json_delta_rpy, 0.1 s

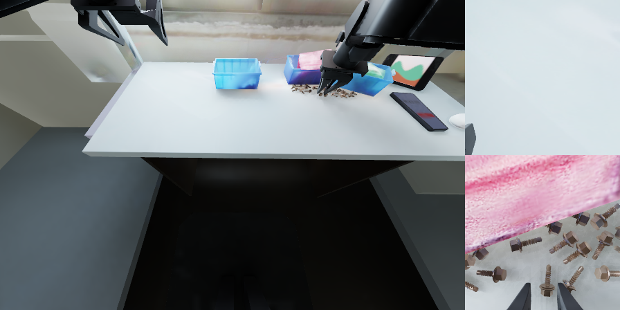R 596 -259 23, 17 -5 -98, -26 -97 0, 17. L 596 228 150, 47 1 -88, 0 -100 -1, 99. Base. Camera 218 24 273, 50 0 -87, 0 -100 0

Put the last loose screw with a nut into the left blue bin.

{"right": {"position": {"x": -0.5, "y": -0.1, "z": -1.9}, "rotation": {"roll": 0.0, "pitch": 0.2, "yaw": 0.0}}}
